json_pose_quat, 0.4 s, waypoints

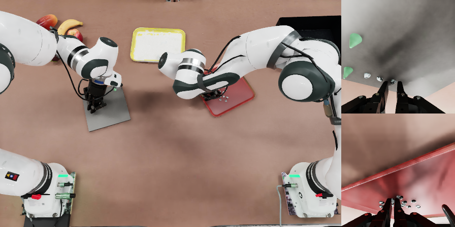R 388 -192 17, -7 -71 -71, 100 -7 -3, 8. L 311 392 26, -42 40 -82, -69 -72 0, 18. Camera -93 15 1045, 35 1 -94, 0 -100 -1
{"right": {"position": [0.388, -0.192, 0.017], "rotation": [0.252, 0.672, 0.633, -0.289], "gripper": 0.008}, "left": {"position": [0.311, 0.392, 0.026], "rotation": [0.112, -0.884, 0.356, 0.282], "gripper": 0.018}}

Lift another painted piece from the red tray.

{"right": {"position": [0.386, -0.188, 0.045], "rotation": [0.246, 0.674, 0.635, -0.284], "gripper": 0.000}, "left": {"position": [0.313, 0.384, 0.057], "rotation": [0.098, -0.884, 0.359, 0.282], "gripper": 0.017}}
